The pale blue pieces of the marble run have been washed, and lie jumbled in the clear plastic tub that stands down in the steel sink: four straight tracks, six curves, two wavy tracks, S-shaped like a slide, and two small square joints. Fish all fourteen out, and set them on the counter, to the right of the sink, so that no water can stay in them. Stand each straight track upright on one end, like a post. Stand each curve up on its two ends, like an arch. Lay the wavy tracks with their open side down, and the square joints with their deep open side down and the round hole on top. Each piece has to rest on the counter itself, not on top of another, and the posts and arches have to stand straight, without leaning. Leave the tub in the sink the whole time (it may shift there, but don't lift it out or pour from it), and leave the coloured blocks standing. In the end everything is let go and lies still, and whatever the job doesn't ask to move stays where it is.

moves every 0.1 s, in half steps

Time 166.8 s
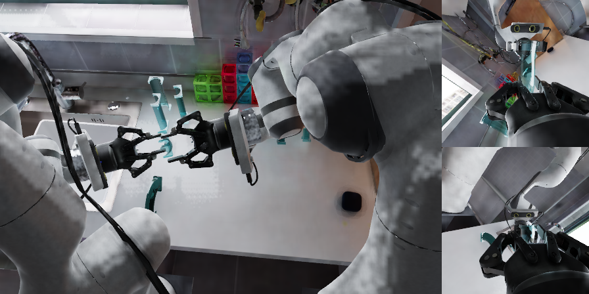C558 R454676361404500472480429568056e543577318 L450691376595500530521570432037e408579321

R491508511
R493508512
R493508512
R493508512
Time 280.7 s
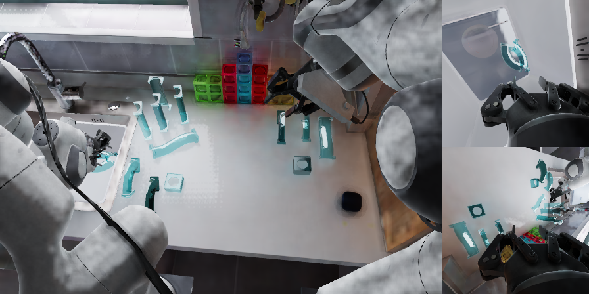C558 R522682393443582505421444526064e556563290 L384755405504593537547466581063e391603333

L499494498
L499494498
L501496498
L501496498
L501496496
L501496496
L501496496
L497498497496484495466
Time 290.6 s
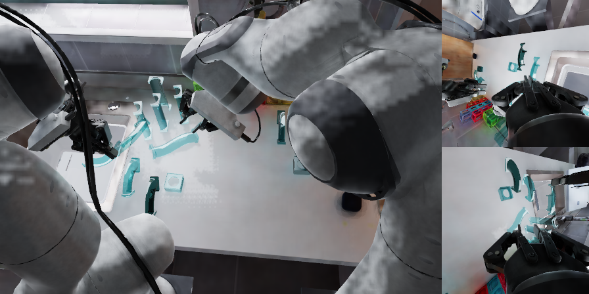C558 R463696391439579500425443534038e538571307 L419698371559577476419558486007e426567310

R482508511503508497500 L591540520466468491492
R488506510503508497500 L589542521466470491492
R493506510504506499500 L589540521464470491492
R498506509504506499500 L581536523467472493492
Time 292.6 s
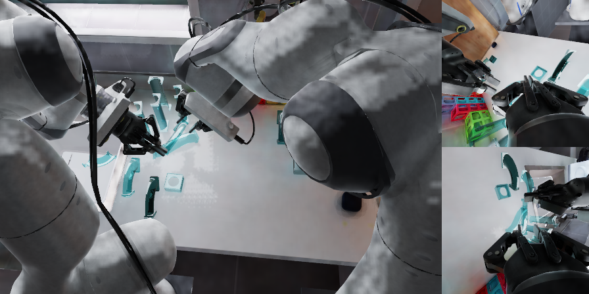C558 R461697392440580503426443536038e536572308 L448704375573562470434552446007e426572321

L505488503
L505490503
L505492503
L504492501
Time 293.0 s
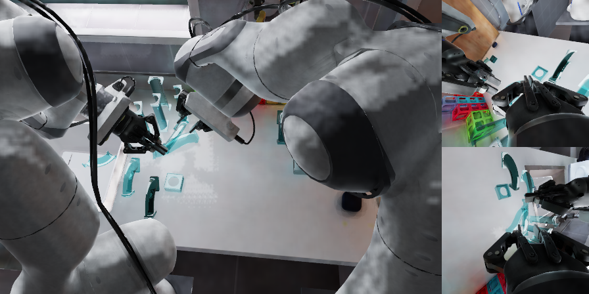C558 R462697393440580503426443536038e536572308 L449703376573562470434552446007e426572320

L502494499
hold
hold
hold
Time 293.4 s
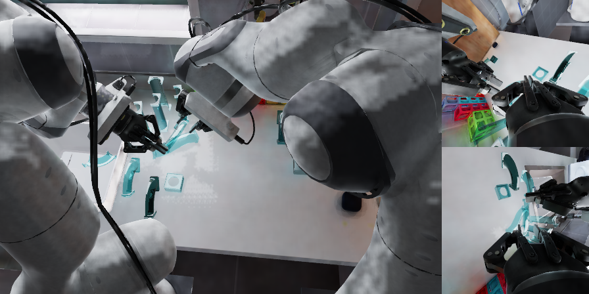C558 R461697392440580503426443536038e536572308 L449702375572562470434552446007e427571319

L498506501
L499506502
L497506503
L497504503
L497504503
L497504503
L499504502
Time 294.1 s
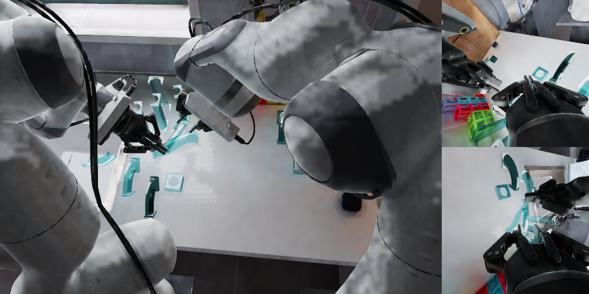C558 R462697392440580503426443536038e537572307 L449702375572563471434552446007e427571319

L499504502
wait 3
R485514500499498502500
R471528502499496504500
R465538501499496504500
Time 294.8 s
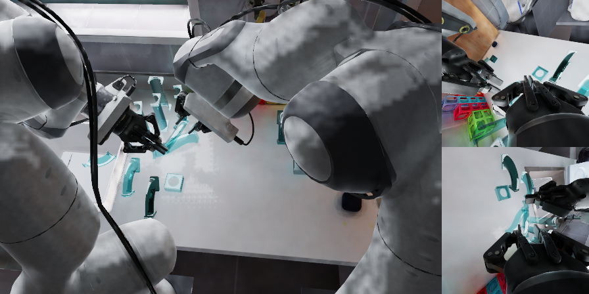C558 R460697391440580502426443536038e536572308 L449702376572563471434551446007e427571319

R460546507
R463544517
R467540522
R474530524
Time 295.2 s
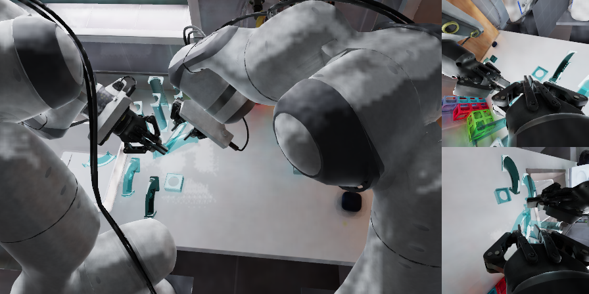C558 R457702390439579500426443536038e534574311 L449702375572563471434551446007e427571319

R475528524
R477526523
R479522522
R479522520
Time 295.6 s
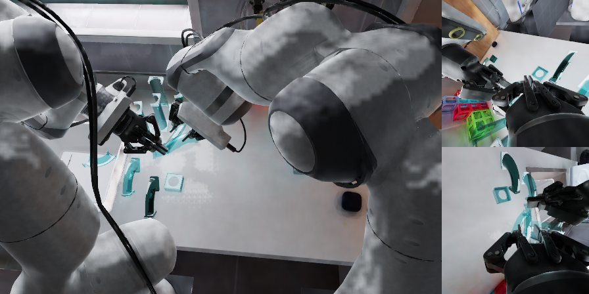C558 R455704390439579500426443536038e533576312 L449702375572563471434551446007e427571319

R479524520
R476526519
R474528520
R479524520
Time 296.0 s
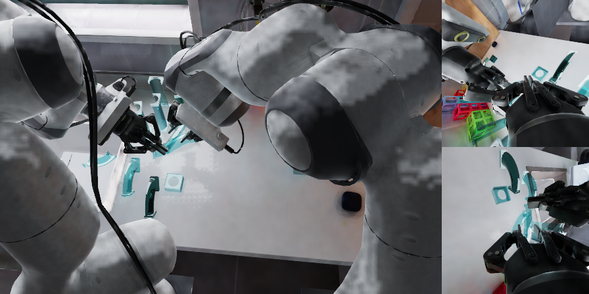C558 R454705390439579500426443536038e532577313 L449702376572563471434551446007e427571319

R481520520
R485516519
R486514518
R486514518
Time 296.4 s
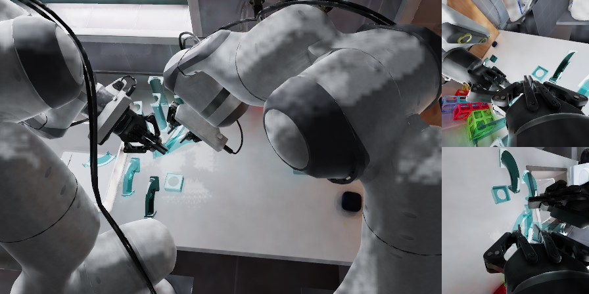C558 R454706390439579500426443536038e532577314 L449702376572563471434551446007e427571319

R486514518
R488514516502500501462
R491512511502500501462
R493506506500500500466
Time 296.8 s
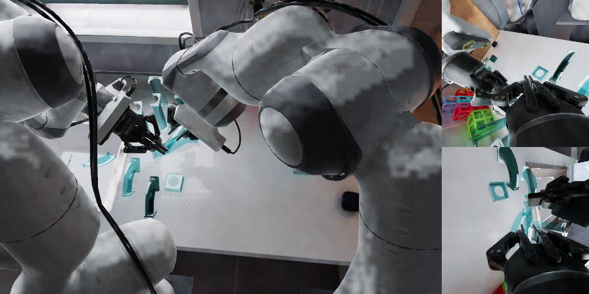C558 R452708392438579501427442535021e531579316 L449702376572563471434551446007e427571319

R499502502500500500476
R500498500500500500482
R502496499500500500482 L503498497
R502498499500500500482 L503498497
R502498499 L503498497
R501498498 L503498497
R501498498 L503498497
R501496498 L503498497
R501496498 L503498497
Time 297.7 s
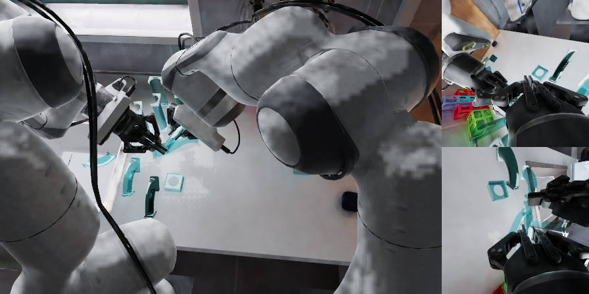C558 R452708393438579502427442535018e530579316 L449703376572563471434552446007e427571319

R501496498 L503498497
R501496498 L503498497
R501496498 L503498497
R501496498 L501498498
R501496498 L501498498
R501498498 L501498496
R501498498 L501498496
L501498496
L501498496
L501498496
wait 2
L499498498498498501514
L499498498498498501510
L499500498498498501510
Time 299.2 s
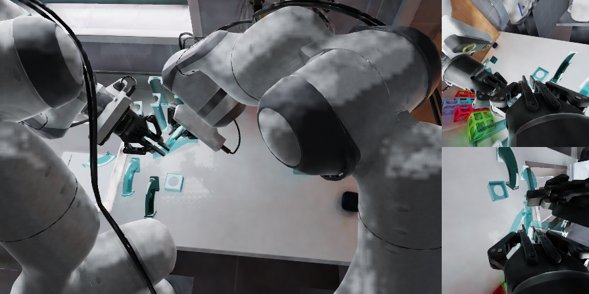C558 R452708393438579502427442536018e531579316 L450702375573562470434552446016e427571319

L495502504
L493502506
L493500506
L493500506
L493500506
L493500506
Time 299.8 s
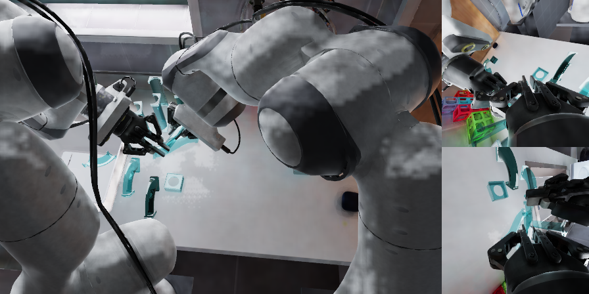C558 R452707393438578502427442535018e531579316 L449702375573561470434552445017e427571319

L495500505
L497502505
L477484515
L456464521
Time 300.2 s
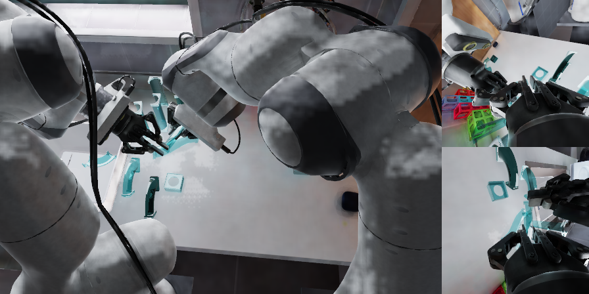C558 R452708393438578502427442535018e531579316 L448701376573562472434551445017e427571319

L453462519
L437468511505512505500
L425478506511524509500
R528502496500494492490 L413494501516536512538
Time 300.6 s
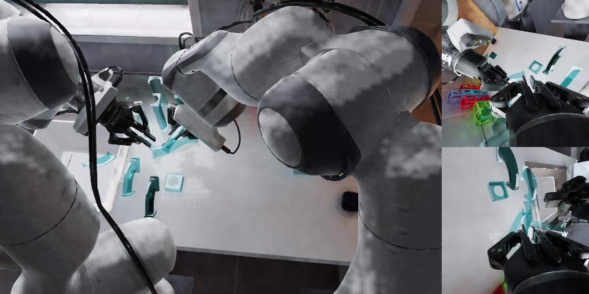C558 R452708392438579502427442535018e531579316 L439698380569567473430551449018e426570318

R556502493498490486490 L409506501519546515538
R583502491498488480490 L410518498521552515536
R599500489497490476490 L413528500521554515526
R604494485497492476490 L414542505523554514517
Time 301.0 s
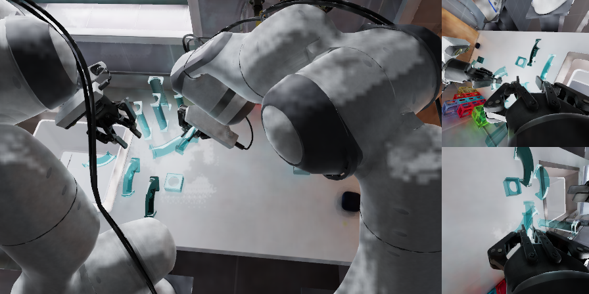C558 R462710392445584498420448529018e532578315 L426698381555577467417547471051e426571318

R603494482497492476490 L414554512523554514508
R600494480495492476490 L416566517524554512500
R600494480495492476490 L419574521524556512500
R601496482495492476490 L422580524524556510500
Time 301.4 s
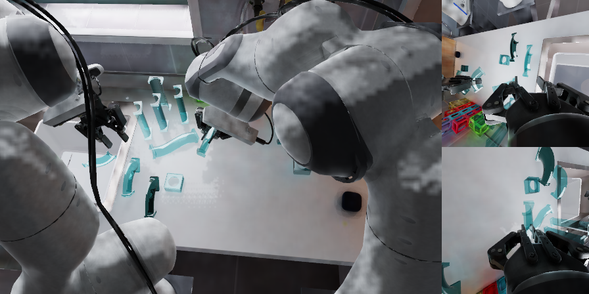C558 R477712391455589494413458524018e535575313 L414705383540585467409542498055e425572320

R601496484496492478490 L424584525524556510500
R601496484498492478490 L427586529522556511500
R601496484497492476490 L430588530522556511500
R601494484497492476490 L432588532522556511500
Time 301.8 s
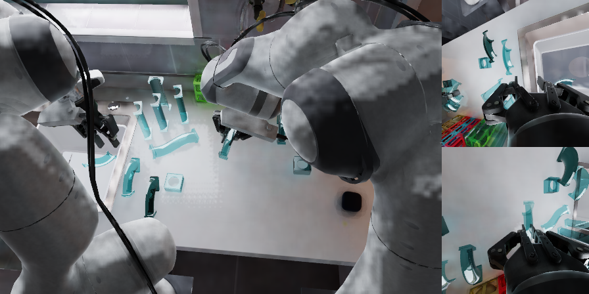C558 R491713389466594491407468519018e538574311 L404714388526592471409534525055e423575324

R601494484495492476490 L434590531520556511500
R600492485495492476490 L436592530520556511500
R598492487495492474490 L438594530518554512500
R588490488495494476490 L442594529518556512500
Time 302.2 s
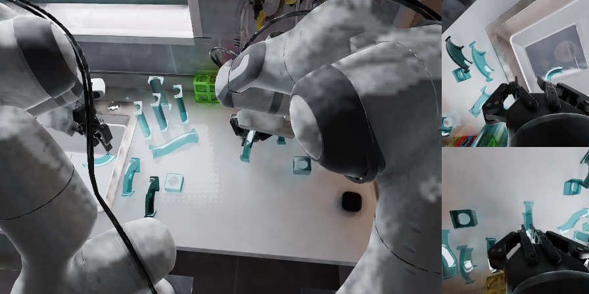C558 R505715387477597487403479513018e540573310 L395724393513597478416523549055e420579328

R578488489497494476490 L445594528518558512500
R563482489497494474490 L451590524517560510500
R553478489496494472490 L456586523517560508500
R535482492497496474490 L463582517516560506500
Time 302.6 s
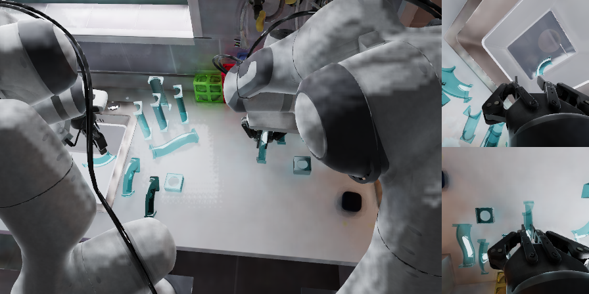C558 R515715385489598484401491508018e541572309 L387734399503599487430511571055e417583333

R519490495499498475490 L468578513516560506500
R508498500499500482490 L474574509516560504500
R505504503501502487490 L479572506516560504500
R504510507502504491490 L485568504517562501500
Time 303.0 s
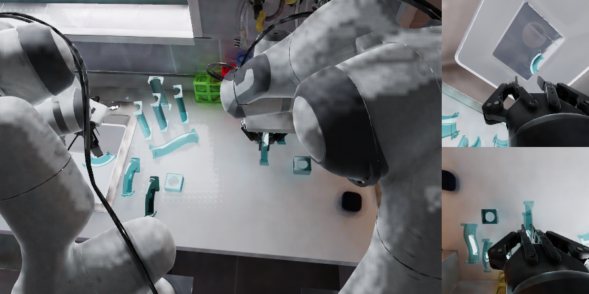C558 R516715384496598482400497506018e540572309 L382742402497600497451501587055e413588336

R507514510502504493490 L493564504517562501500
R508516512502504493490 L499560502517562501500
R506518513502502493490 L503558503517560501500
R504514515505502495490 L509556502517560501500
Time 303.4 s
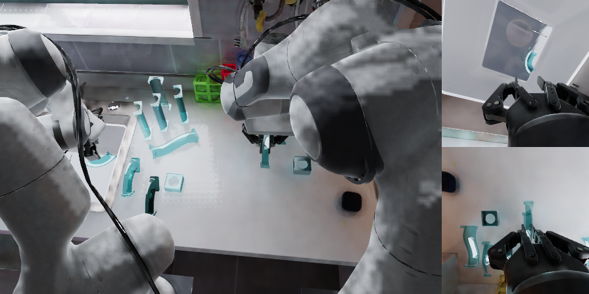C558 R517717382497598481400498507018e540572310 L380747405494599509477490597055e408592337

R503508518505502495490 L513554501517560501500
R500504523507502496490 L515552500517560501500
R500500523507502496490 L518550499517560501500
R500500523507502496490 L520548498517558501500
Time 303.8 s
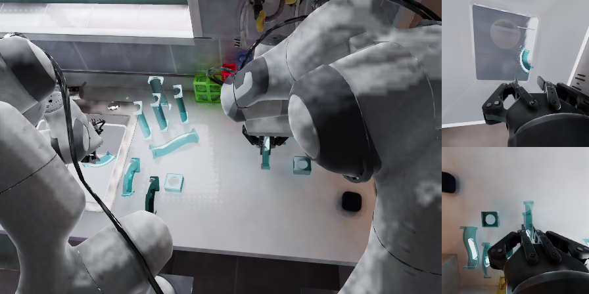C558 R517718382497598481400498506018e539573310 L379752406495598520503481598055e402596337

R500500523507502496490 L522544498518556503500
R500500521505502496490 L522538496513542501500
R500502515 L524536495513540501500
R498502509 L526534497513542503500
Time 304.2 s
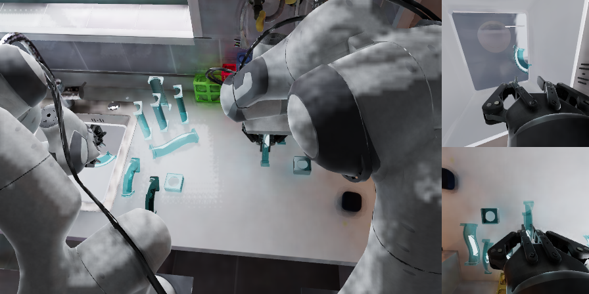C558 R517717385498599483400499507018e539573311 L380754407498596528523473594055e397600337

R499502504 L527534499518548503500
L528536496518552505500
L523534492513538503500
L518532491508526500500
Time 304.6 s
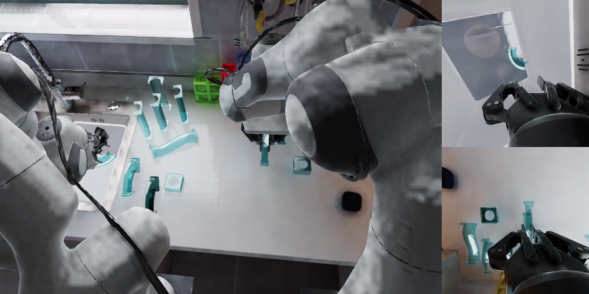C558 R517718385499599483400500507018e539573311 L382756407501593536540467585055e394604336

L514526492504516499500
L513522496502512499500
L514520498500510500500
L514520498500510500500
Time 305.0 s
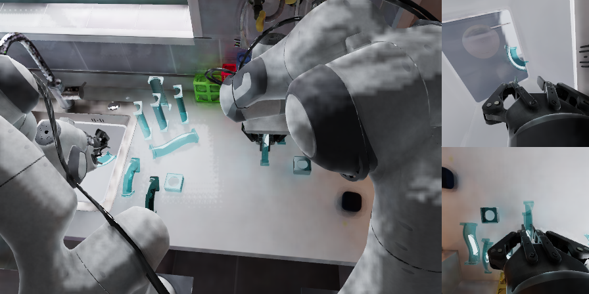C558 R517718385499599483400500507018e539573311 L382757407502593537543466584055e393605336

L512518499500508500500
L508516500
L504510501
L501504502
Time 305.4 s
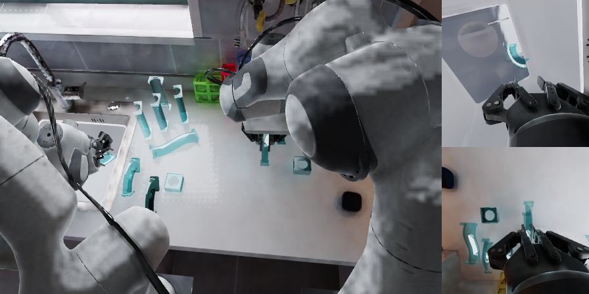C558 R517718385499599483400500507018e539573311 L384759406503593537545466582055e392607337

hold
L498496501
L498496501
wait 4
L499498496
L499498496
R501508498498500499490 L477512500493484498500
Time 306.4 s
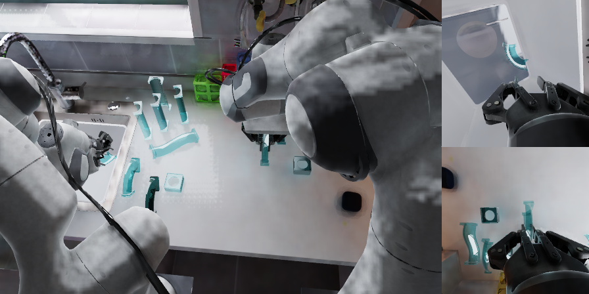C558 R517718385499599483400500507018e539573311 L384759407503593537545465582055e392607337

R501516498 L454528507486470496500
R501522498496500499490 L438548509481458493500
R501528498494500500490 L433562514479452491500
R500530500 L442562514478450488500
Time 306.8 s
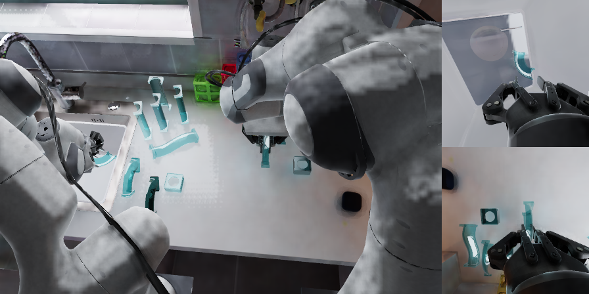C558 R517720384499598482400501507018e538574312 L375763407499595530530472591055e391609338

R499528504 L452556513477448486500
R496526507 L460542513479450485500
R494524508 L464528512481452485500
R494524508 L478530510486464487500
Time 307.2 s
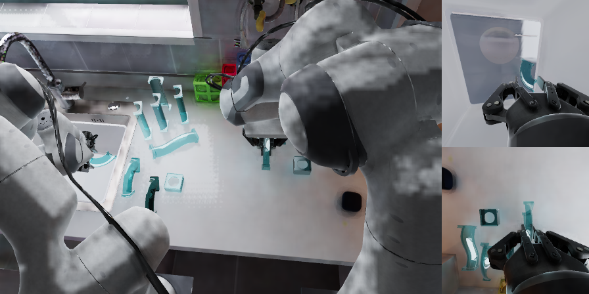C558 R518722384501598481400502507018e537575314 L368768408497598521508480598055e391613339

R494526508 L490536509490476488500
R492522508 L500542506493486491500
R492518508 L505546505496490493500
R490514509 L507544502496492493500
